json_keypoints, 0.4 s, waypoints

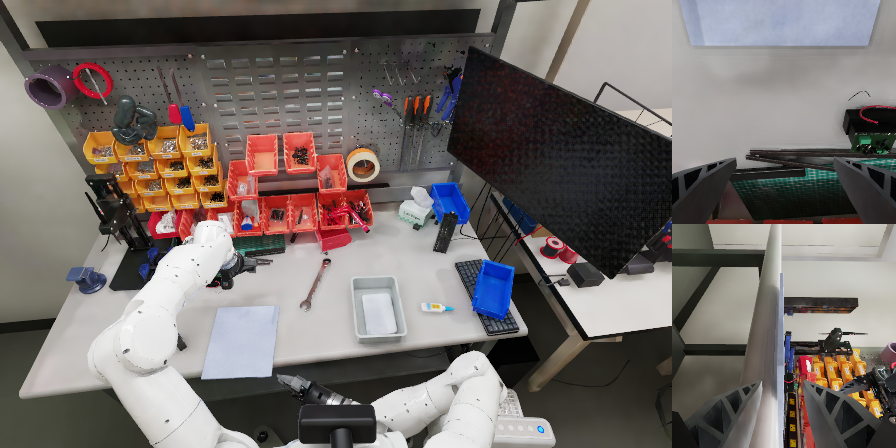R 296 164 5, 44 90 0, -1 0 100, 28. L 581 319 153, 39 2 -92, -5 100 0, 66. Camera -104 7 1058, 70 0 -71, 0 -100 0
{"right": {"points": [243.8, 55.7, 4.9, 296.4, 163.7, -18.8, 296.1, 163.7, 29.1]}, "left": {"points": [534.0, 317.0, 263.4, 578.9, 361.9, 153.0, 582.8, 276.2, 153.0]}}

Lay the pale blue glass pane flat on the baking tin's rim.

{"right": {"points": [264.2, 99.7, 4.5, 318.7, 206.7, -13.4, 318.6, 206.6, 23.3]}, "left": {"points": [534.2, 316.8, 263.6, 579.0, 362.0, 153.0, 582.8, 275.8, 153.0]}}
